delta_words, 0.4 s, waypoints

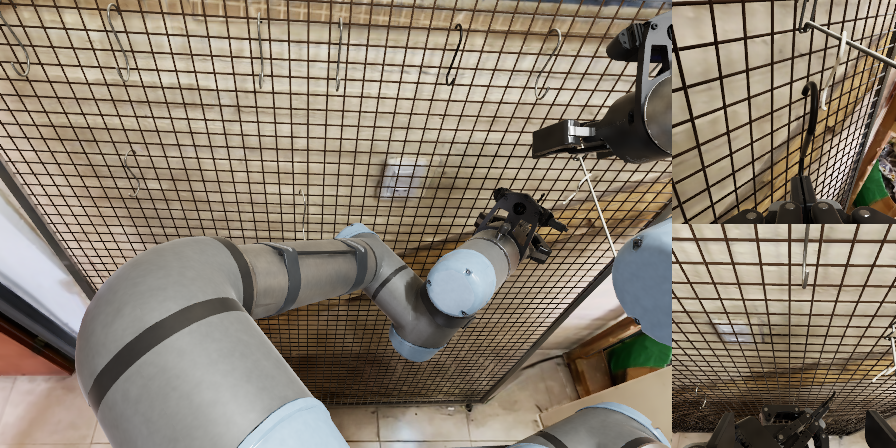R 329 400 398, -5 85 53, 100 2 6, 87. L 374 620 427, 63 47 62, 74 -12 -66, 4. Camera 1943, 5 83 56, 100 -6 0

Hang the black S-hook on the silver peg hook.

L right 74 up 20 away 23 tipaway 7 cw 24 tipright 3 close 4
